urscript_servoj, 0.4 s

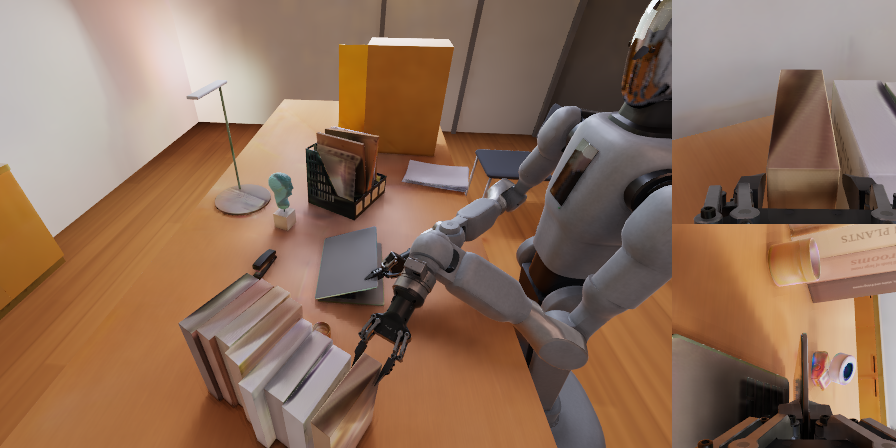R joints -58 66 -17 100 -60 -22 -15, 545 8 73, 86 40 -32, 35 1 94, 5. L joints 53 -86 -20 -102 -32 31 -86, 544 395 207, 46 80 -38, 87 -50 0, 53. Camera 562 759 842, 9 -80 -60, -99 -11 0
servoj([-1.0161, 1.1456, -0.2883, 1.7489, -1.0409, -0.3865, -0.2534]) # right
rq_move(244) # right
servoj([0.9231, -1.4963, -0.3504, -1.7874, -0.5654, 0.5336, -1.5070]) # left
rq_move(121) # left

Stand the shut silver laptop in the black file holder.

servoj([-1.0160, 1.1447, -0.2863, 1.7511, -1.0400, -0.3854, -0.2501]) # right
rq_move(255) # right
servoj([0.9190, -1.4832, -0.3427, -1.7874, -0.5856, 0.5288, -1.5242]) # left
rq_move(120) # left
